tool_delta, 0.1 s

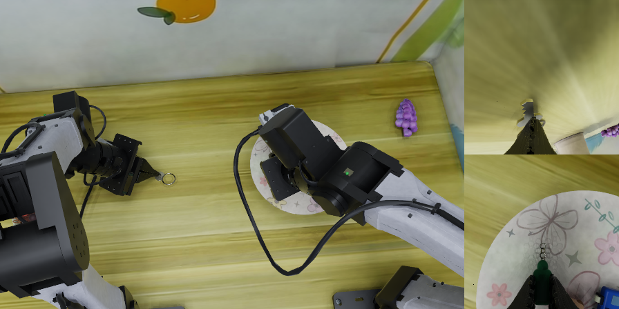R 83 708 264, -21 87 45, 90 -2 44, 12. L -152 817 283, 59 80 8, 32 -33 89, 0. Camera 834, 0 93 36, 100 0 0

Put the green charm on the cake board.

R511514490507507493488 L504491503505502499500
